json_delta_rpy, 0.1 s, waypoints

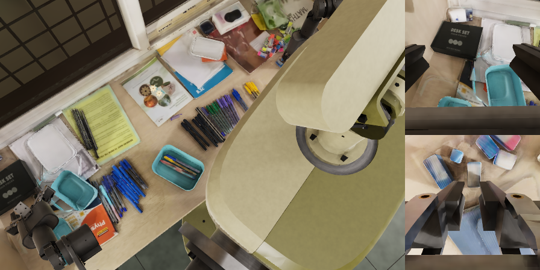R 252 -592 31, 1 0 -100, -58 -82 -1, 16. L 586 402 253, 72 0 -69, -2 -100 -2, 78. Base. Camera 104 186 1287, 19 -24 -95, -79 -61 0

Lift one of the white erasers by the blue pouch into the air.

{"right": {"position": {"x": 1.0, "y": -0.6, "z": -3.6}, "rotation": {"roll": 0.2, "pitch": 0.3, "yaw": 0.8}, "grip": 0.24}, "left": {"position": {"x": 0.2, "y": 0.2, "z": 0.5}, "rotation": {"roll": 0.0, "pitch": 0.1, "yaw": -0.1}}}
